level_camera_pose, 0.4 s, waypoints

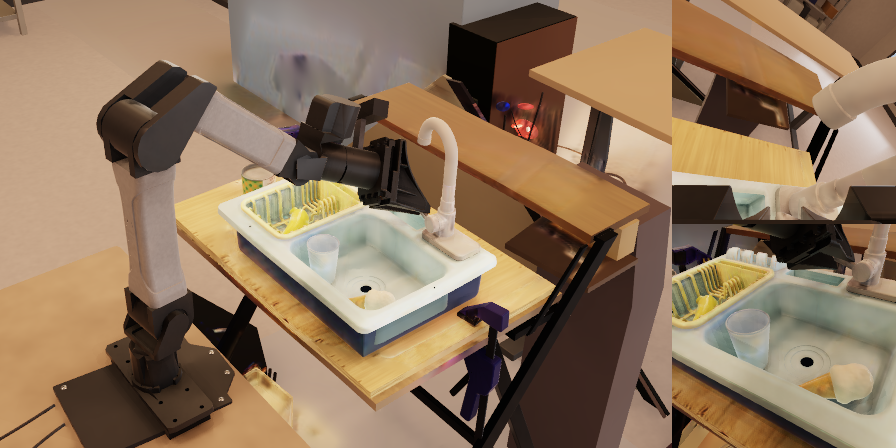R 128 705 1085, 89 37 27, 44 -55 -71, 26. Camera 826, 0 56 83, 100 0 0
R532676521589537527544445429026

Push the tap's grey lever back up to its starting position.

R531677523588537529546446430027
